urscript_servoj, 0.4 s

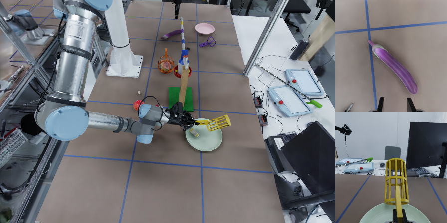R joints 40 -103 86 2 58 52, 546 -617 165, 93 7 -36, 7 -100 0, 9. L joints -53 -86 -125 -92 -125 138, 391 466 200, 0 0 -100, 10 99 0, 40. Camera 406 -1129 996, -2 57 -82, 100 7 2
servoj([0.6965, -1.7928, 1.5022, 0.0405, 1.0111, 0.9050]) # right
rq_move(229) # right
servoj([-0.9185, -1.5046, -2.1778, -1.6001, -2.1747, 2.4048]) # left
rq_move(138) # left

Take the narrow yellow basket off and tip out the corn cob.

servoj([0.8035, -1.8808, 1.6564, -0.0458, 1.1309, 0.3781]) # right
rq_move(255) # right
